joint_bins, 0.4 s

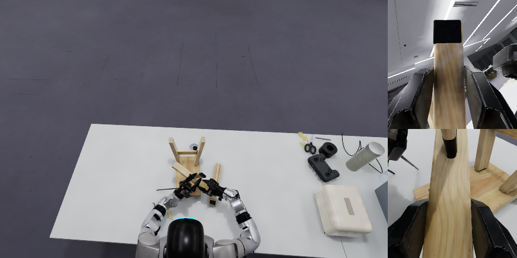R joints -20 -45 19 -6 38 25 37, 327 -63 115, 46 82 -35, 87 -49 -1, 34. L joints -34 12 -40 44 17 -64 23, 324 -43 215, 43 -66 62, -42 -75 -50, 28. Camera -97 -5 1207, 57 -1 -82, 2 -100 3

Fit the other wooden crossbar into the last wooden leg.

128 128 128 128 128 128 130 0 133 127 128 118 130 138 127 0
